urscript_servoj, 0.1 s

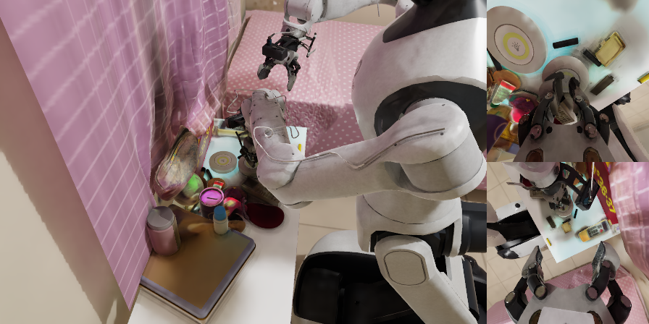R joints -1 0 1 -117 -11 -41 47, 353 -274 233, 21 54 -81, 93 -36 0, 100. L joints 27 -97 -7 -63 33 22 -69, 382 -126 39, 14 -15 -98, -72 -69 0, 8. Camera 174 754 936, 19 -68 -71, -97 -26 -1
servoj([-0.0107, 0.0033, 0.0190, -2.0410, -0.1863, -0.7079, 0.8243]) # right
rq_move(44) # right
servoj([0.4772, -1.6984, -0.1289, -1.0962, 0.5809, 0.3896, -1.2086]) # left
rq_move(237) # left

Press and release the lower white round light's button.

rq_move(43) # right
servoj([0.4676, -1.6839, -0.1313, -1.1266, 0.5792, 0.4016, -1.2302]) # left
rq_move(235) # left
